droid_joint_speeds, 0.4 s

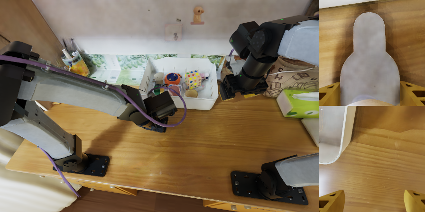R joints 22 82 66 -66 4 8, 254 -221 131, 16 -1 -99, 22 -97 5, 60. L joints -63 94 47 -29 -20 -53, 186 63 18, 41 -5 -91, -14 -99 -1, 54. Camera -103 -35 543, 57 14 -81, 13 -99 -8

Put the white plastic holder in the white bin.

[0.00, 0.00, 0.00, 0.00, 0.00, 0.00, 0.35, -0.06, -0.10, 0.03, -0.16, 0.01, -0.07, 0.86]
